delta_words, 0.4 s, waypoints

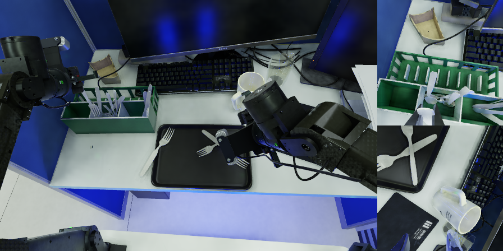R 100 513 281, -19 82 54, -36 -57 74, 30. L -332 457 409, -6 71 70, 99 -3 12, 9. Camera 723, -8 87 49, 100 9 0

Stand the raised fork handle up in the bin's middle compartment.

R right 33 down 3 near 16 tipnear 10 cw 12 tipleft 13 close 1 L left 13 down 15 away 20 tipaway 6 ccw 2 tipright 2 close 7
